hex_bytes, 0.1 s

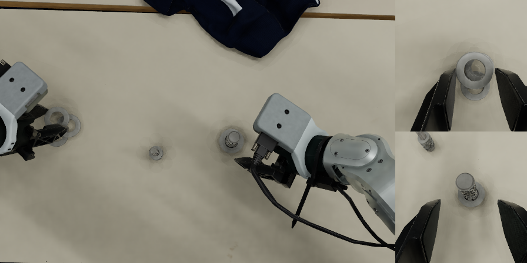R 73 621 65, -67 71 21, 49 21 85, 52. L -213 646 100, 41 87 27, 75 -15 -64, 34. Camera 683, 0 99 13, 100 0 0

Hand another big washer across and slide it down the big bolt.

82B7EE7C488586086E5BF8568757B37C08CC864FFF
